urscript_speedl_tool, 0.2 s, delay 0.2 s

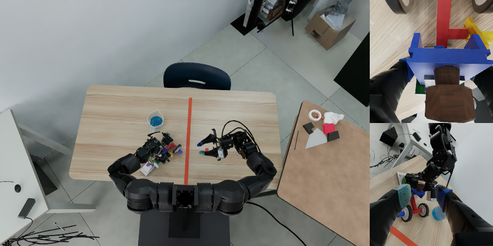R 65 1072 266, -97 8 -22, -21 -66 72, 32. L -144 1267 291, 3 100 3, 71 0 -71, 60. Camera 1324, -1 94 35, 100 1 0

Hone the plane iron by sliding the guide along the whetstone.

speedl(in_tool([0.000, 0.000, 0.000, 0.00, 0.00, 0.00]), a=5) # right
rq_move(165) # right
speedl(in_tool([0.032, -0.002, -0.012, 0.01, 0.11, 0.02]), a=5) # left
rq_move(186) # left
